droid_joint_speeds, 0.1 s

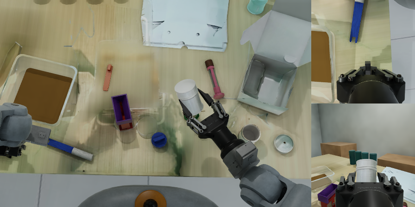R joints -49 19 -31 123 50 13 19, 458 -100 229, 81 57 -17, 58 -82 0, 57. L joints -54 -47 141 -109 -36 29 26, 350 401 39, 2 24 -97, -99 14 1, 14. Camera 91 -19 1251, 32 1 -95, 3 -100 0

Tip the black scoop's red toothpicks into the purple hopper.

[0.00, 0.00, 0.00, 0.00, 0.00, 0.00, 0.00, 0.84, 0.08, -0.03, 0.01, 0.05, -0.04, -0.02, -0.07, 1.00]
